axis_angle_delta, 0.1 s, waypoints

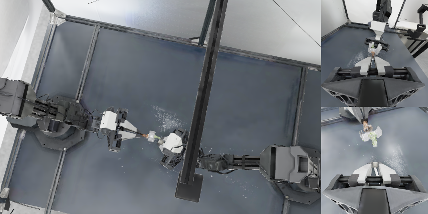R 6 69 34, 24 76 -60, 95 -30 -1, 16. L 9 155 122, 1 -96 -28, -99 -5 11, 5. Camera -135 39 1444, 19 4 -98, 21 -98 0

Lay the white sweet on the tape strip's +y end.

right position: -0.2 -0.7 -1.8; rotation: -0.98 -0.20 0.00 1.6; gripper: 1.0
left position: 0.0 -0.1 0.1; rotation: 0.53 0.82 -0.23 0.2; gripper: 0.0
